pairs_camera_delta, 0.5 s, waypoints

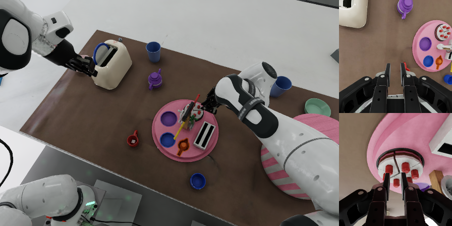R 162 -33 869, -45 30 84, -21 88 -43, 20. L -272 -140 640, 30 27 92, 93 14 -35, 21. Camera 859, -1 -43 -90

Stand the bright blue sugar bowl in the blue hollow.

R: position x=+2 y=+103 z=-86 rotation rx=+0.4 ry=+15.4 rz=-15.6 grip=-1 | L: position x=+0 y=+0 z=+0 rotation rx=+0.0 ry=-0.1 rz=+0.0 grip=-1
